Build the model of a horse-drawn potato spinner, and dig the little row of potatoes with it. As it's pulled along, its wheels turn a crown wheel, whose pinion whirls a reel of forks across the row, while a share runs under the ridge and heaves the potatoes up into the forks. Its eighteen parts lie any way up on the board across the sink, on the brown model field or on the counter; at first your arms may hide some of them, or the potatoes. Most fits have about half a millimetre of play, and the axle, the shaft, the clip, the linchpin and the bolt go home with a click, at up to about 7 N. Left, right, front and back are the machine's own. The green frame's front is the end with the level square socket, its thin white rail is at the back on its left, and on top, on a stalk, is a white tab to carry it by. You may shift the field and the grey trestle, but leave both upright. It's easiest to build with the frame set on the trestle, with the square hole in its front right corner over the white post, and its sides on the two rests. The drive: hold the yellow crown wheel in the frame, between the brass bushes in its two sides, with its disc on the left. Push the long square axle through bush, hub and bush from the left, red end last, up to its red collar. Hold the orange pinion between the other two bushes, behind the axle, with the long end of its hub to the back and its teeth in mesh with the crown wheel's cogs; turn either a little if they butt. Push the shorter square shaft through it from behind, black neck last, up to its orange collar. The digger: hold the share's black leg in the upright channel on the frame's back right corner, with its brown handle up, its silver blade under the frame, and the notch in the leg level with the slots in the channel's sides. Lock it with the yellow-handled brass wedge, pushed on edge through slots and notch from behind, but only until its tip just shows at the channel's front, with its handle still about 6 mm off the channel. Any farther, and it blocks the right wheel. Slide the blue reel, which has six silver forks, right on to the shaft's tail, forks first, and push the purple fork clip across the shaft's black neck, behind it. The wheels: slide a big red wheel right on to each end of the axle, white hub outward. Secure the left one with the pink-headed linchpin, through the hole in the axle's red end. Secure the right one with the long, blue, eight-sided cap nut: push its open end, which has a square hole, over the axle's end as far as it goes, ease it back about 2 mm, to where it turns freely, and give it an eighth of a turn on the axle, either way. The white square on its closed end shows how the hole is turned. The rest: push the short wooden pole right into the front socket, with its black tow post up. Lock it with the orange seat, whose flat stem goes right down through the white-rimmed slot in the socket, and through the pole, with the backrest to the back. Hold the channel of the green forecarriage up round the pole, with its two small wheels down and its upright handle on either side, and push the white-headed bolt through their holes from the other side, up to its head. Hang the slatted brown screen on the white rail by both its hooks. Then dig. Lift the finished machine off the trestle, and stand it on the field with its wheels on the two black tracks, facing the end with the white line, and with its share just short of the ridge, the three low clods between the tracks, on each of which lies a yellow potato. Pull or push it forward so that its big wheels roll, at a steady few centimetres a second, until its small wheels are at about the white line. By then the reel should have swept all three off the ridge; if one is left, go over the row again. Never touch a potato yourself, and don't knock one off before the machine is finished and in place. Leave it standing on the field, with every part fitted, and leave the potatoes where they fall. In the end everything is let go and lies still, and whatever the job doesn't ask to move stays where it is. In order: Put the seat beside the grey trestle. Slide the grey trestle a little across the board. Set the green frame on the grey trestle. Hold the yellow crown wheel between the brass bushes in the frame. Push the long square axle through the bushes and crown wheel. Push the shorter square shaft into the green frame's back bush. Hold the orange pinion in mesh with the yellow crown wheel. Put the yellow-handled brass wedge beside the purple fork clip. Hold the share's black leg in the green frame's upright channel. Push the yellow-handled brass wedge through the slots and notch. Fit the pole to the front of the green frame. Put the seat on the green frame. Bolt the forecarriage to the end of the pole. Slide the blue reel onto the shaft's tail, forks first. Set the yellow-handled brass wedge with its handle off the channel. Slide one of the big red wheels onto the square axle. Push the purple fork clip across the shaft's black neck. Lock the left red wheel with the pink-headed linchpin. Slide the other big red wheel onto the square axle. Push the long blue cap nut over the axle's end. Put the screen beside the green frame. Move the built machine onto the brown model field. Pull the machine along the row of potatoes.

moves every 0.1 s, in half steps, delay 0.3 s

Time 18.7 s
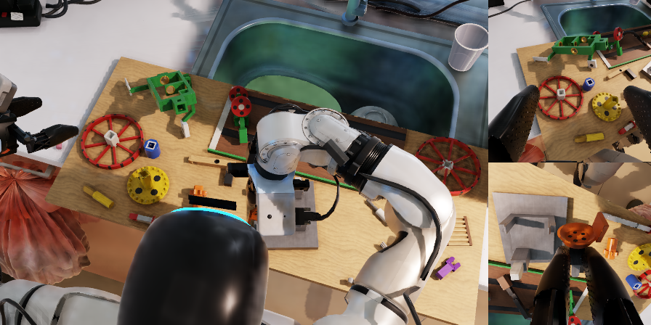C562 R507683329486599497401486491012e550640308 L432667358563549561575484435078e414661293

R487562533500504486490
R504522522503504493490
R510498514
R503496506
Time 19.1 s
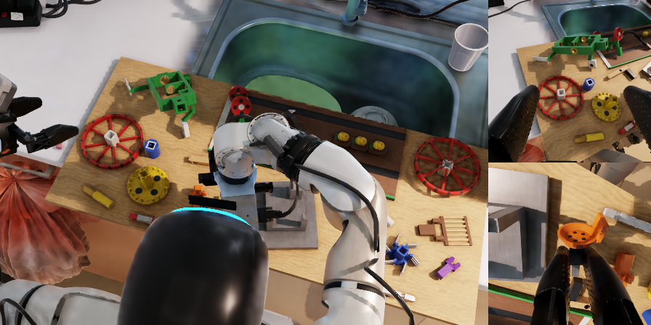C562 R497704336500600491401498488012e533648315 L432667358563549561575484435078e414661293

R501496504
R500496502
R500496502
R498496502
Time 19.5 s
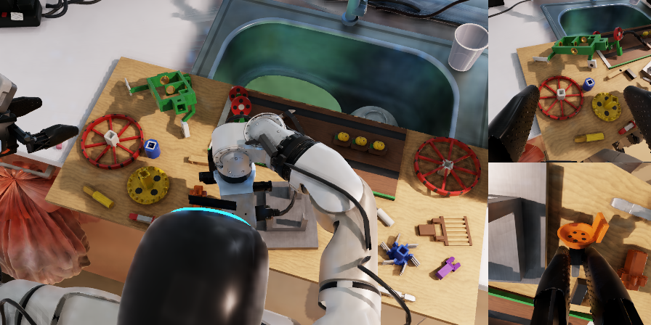C562 R498706338501600492401500489012e530650315 L432667358563549561575484435078e414661293

R498496502
hold
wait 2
R500502498
R500506498
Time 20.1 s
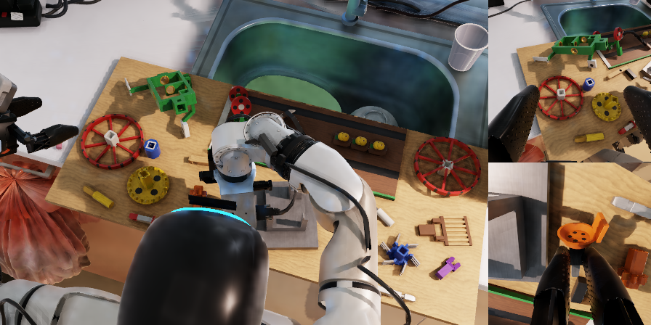C562 R498705338501600493401501489012e530650315 L432667358563549561575484435078e414661293

R500512500
R502518502498500500490
R502518500
R502518500
R504520499
R504518499
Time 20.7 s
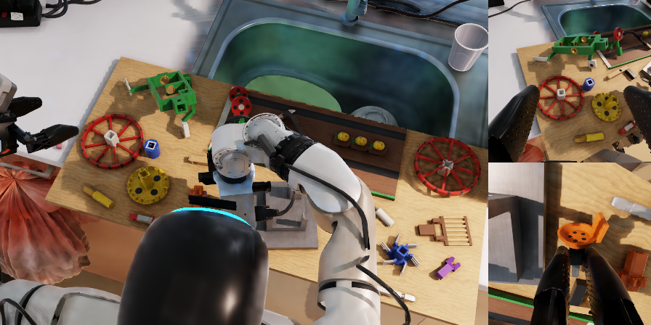C562 R498707338501600492401500489012e529650315 L432667358563549561575484435078e414661293

R504512499
R502506500
R502506498
R500500500
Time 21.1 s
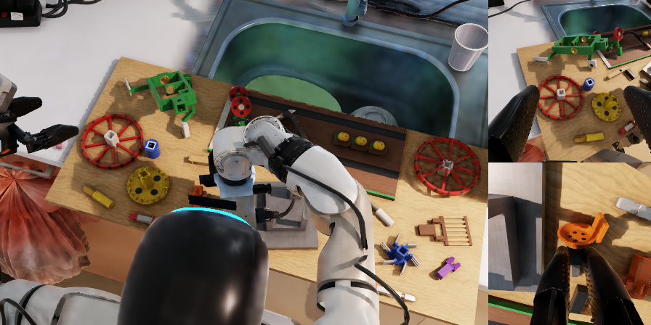C562 R498709338501600492401500489012e529652315 L432667358563549561575484435078e414661293

hold
hold
hold
hold
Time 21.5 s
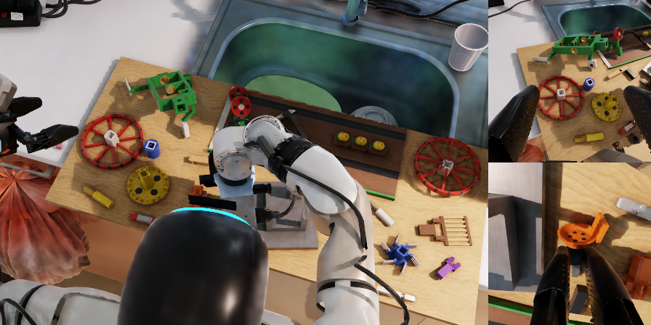C562 R498709338501600492401500488012e529652315 L432667358563549561575484435078e414661293

R500500500500500502520 L518506497500506502500
R500500500500500502520 L536512494502510502500
R500490500500500500514 L575524488502522502500
R500478502 L604532481504530501500
R507452503 L626538477507536503500
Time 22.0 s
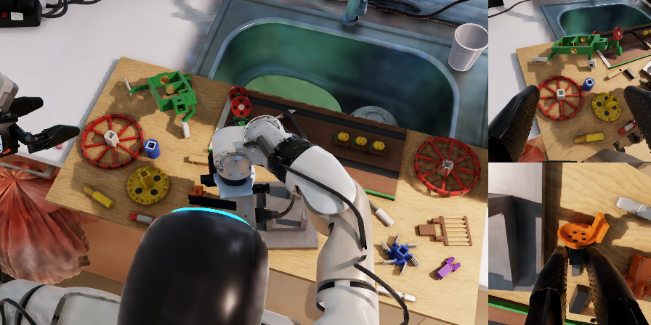C562 R498709338501600492401500488023e529651315 L433668358563549560574485434078e415662293

R513430504 L634540476507538503500
R538414494505502503500 L638540475507538503472
R560408484507504505500e575420476 L638544473505540505472
R585410476509506505500e593416459 L637546471505540505485
